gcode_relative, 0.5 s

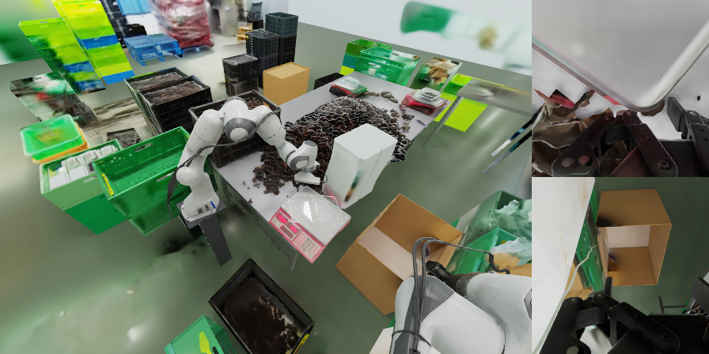R 345 -440 399, 48 2 -88, 0 100 2, 87. L 516 232 12, -10 -9 -99, -67 75 0, 40. Camera -131 -254 994, 40 54 -74, 80 -60 0

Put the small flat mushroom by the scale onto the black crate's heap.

T1 G91 G1 X0.0 Y0.0 Z0.0 A0.0 B0.0 C0.0 S87.4
T2 G91 G1 X0.4 Y-0.3 Z-0.1 A0.0 B0.0 C0.0 S40.7
